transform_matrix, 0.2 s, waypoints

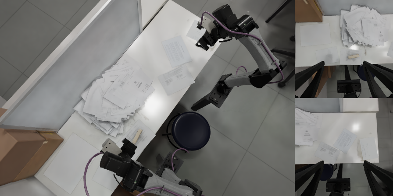R 273 -359 318, 47 -1 -88, -2 -100 0, 90. L 278 348 321, 49 -3 -87, -3 -100 1, 90. Camera 204 217 1166, 13 -17 -98, -80 -60 0
right matrix: 0.883 -0.016 0.469 0.273 -0.015 -1.000 -0.005 -0.359 0.469 -0.002 -0.883 0.318; gripper: 0.090
left matrix: 0.874 -0.032 0.485 0.278 -0.022 -0.999 -0.026 0.348 0.486 0.012 -0.874 0.321; gripper: 0.090

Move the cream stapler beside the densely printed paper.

right matrix: 0.882 0.026 0.471 0.285 0.022 -1.000 0.015 -0.351 0.471 -0.002 -0.882 0.318
